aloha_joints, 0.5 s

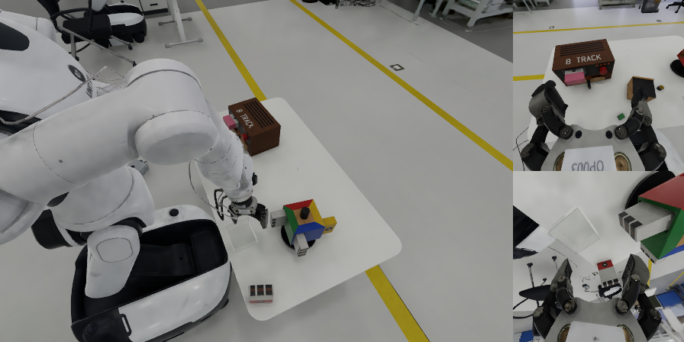R joints 18 -83 -71 -94 23 8 31, 408 -215 135, 14 -18 -97, 85 -49 21, 97. L joints 112 -42 -62 -119 53 33 2, 399 239 220, 95 -10 -29, -10 -99 0, 120. Camera 281 -559 865, 24 57 -78, 92 -39 0
[1.958, -0.731, -1.078, -2.071, 0.922, 0.583, 0.033, 1.00, 0.316, -1.453, -1.244, -1.642, 0.408, 0.147, 0.540, 0.81]

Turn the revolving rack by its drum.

[1.958, -0.731, -1.078, -2.071, 0.922, 0.583, 0.033, 1.00, 0.416, -1.219, -1.150, -1.631, 0.695, 0.392, 0.470, 0.63]
